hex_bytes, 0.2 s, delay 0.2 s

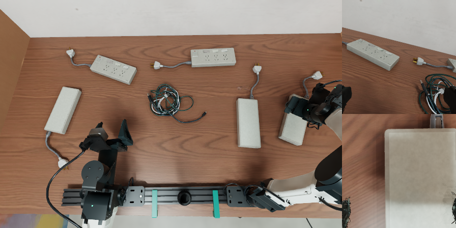R 503 721 259, 16 87 46, 91 5 -41, 92. L -220 601 163, -2 13 99, 97 -23 5, 92. Camera 788, -3 95 32, 100 3 0

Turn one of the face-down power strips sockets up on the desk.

800800800800800800000800800800800800800000
